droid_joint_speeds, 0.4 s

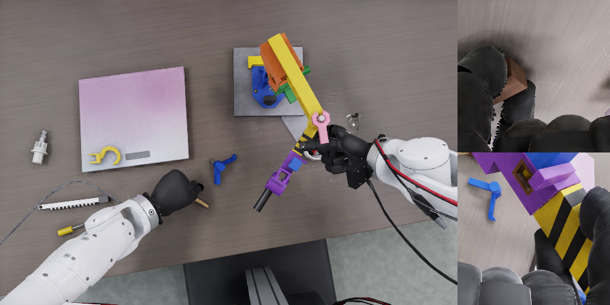R joints -8 -22 -20 -114 113 24 -16, 409 -105 223, 48 88 0, -3 1 100, 24, tips 11 -123 195, 15 -160 189, -3 -123 118, 10 -123 107, 23 -120 99. L joints 26 -36 32 -90 47 -4 20, 360 158 8, -17 -20 -96, 76 -65 -1, 13, tips -15 129 193, -17 151 191, -27 122 116, -12 121 111, 6 120 104. Camera 347 50 1167, 8 -1 -100, -16 -99 0

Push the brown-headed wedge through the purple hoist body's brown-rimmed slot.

[0.00, 0.00, 0.00, 0.00, 0.00, 0.00, 0.00, 1.00, 0.000, 0.000, 0.000, 0.000, 0.000, 0.000, 0.000, 0.000, 0.000, 0.000, 0.000, 0.000, 0.000, 0.000, 0.000, -0.15, 0.16, -0.01, -0.23, -0.01, -0.06, -0.13, 1.00, 0.000, 0.000, 0.000, 0.000, 0.000, 0.000, 0.000, 0.000, 0.000, 0.000, 0.000, 0.000, 0.000, 0.000, 0.000]
